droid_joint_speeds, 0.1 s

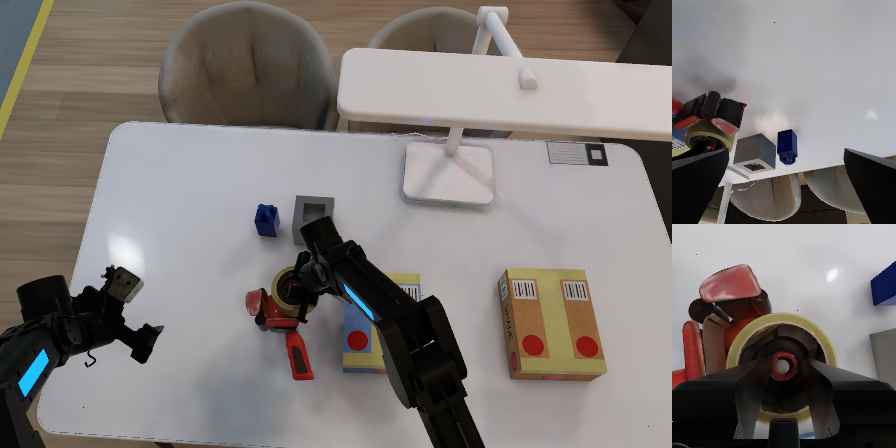R joints 29 154 117 -29 -19 131, 478 78 111, 15 48 -87, 98 -18 7, 23. L joints 25 101 52 -18 30 49, 361 329 233, 49 -29 -82, 51 86 -1, 83. Camera 67 -26 1104, 49 2 -87, 3 -100 -1

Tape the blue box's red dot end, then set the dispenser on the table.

[-0.01, 0.04, 0.00, 0.05, -0.02, -0.03, 1.00, 0.01, 0.00, 0.00, 0.00, 0.00, 0.01, 0.00]
